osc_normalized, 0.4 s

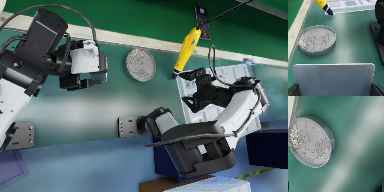R 122 -321 152, 38 15 -91, -82 -40 -41, 90. L 156 -1 167, 4 -92 -38, -100 -3 -3, 65. Camera 4 196 702, 13 -53 -84, -8 -85 53

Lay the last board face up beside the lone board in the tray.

[0.176, 0.314, 0.003, 0.209, -0.176, 0.164, -0.84, 0.039, 0.085, 0.129, -0.314, 0.070, -0.013, -0.20]
